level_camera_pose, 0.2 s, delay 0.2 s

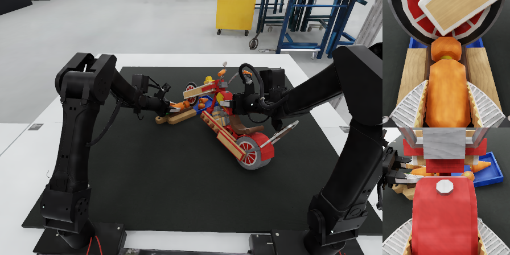R 128 417 613, -58 42 69, 81 28 51, 42. L -78 522 737, 75 48 46, 53 -1 -85, 33. Camera 566, -1 66 76, 100 1 0
R532604403442542569581528551042 L481630434575548546553499415033

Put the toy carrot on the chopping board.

R533611401441550563580535548000 L482629436575546548554501416000
